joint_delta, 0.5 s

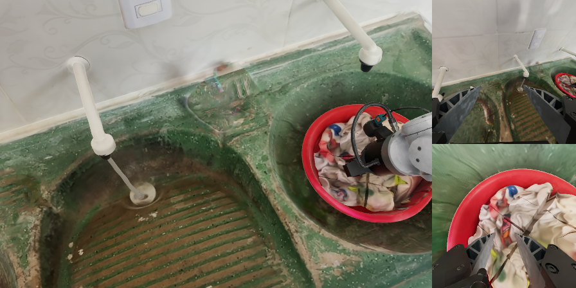R joints -25 -3 -8 -107 103 32 -23, 370 -385 -33, 38 1 -93, 1 -100 0, 36. L joints 3 26 -28 -137 -117 51 10, 357 288 335, 78 -25 -58, -29 -96 2, 83. Camera 114 36 729, 47 -19 -86, -37 -93 0

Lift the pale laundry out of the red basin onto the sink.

R496492497509497495504499
